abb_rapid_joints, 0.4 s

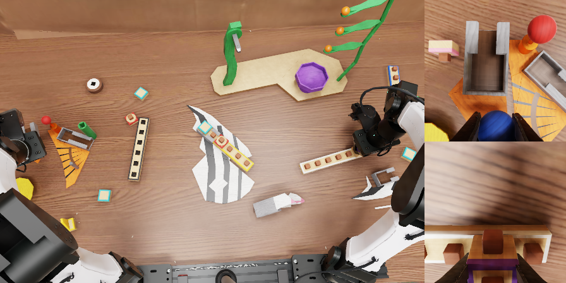R joints -23 111 71 -53 -1 -37, 308 -390 41, 1 0 -100, 23 -97 1, 31. L joints 40 102 69 -31 8 17, 340 503 109, 42 17 -89, 35 -94 -2, 25. Camera 44 46 888, 34 -2 -94, -6 -100 0
T_ROB_R: MoveAbsJ [-22.8,110.5,71.2,-52.9,-1.3,-37.1], vmax, fine, tool0;
T_ROB_R: g_MoveTo 30.9;
T_ROB_L: MoveAbsJ [39.9,101.6,69.2,-30.8,7.8,17.4], vmax, fine, tool0;
T_ROB_L: g_MoveTo 25.0;

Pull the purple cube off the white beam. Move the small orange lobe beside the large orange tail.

T_ROB_R: g_MoveTo 0.0;
T_ROB_L: MoveAbsJ [39.5,88.4,54.9,-28.7,10.0,18.8], vmax, fine, tool0;
T_ROB_L: g_MoveTo 0.0;
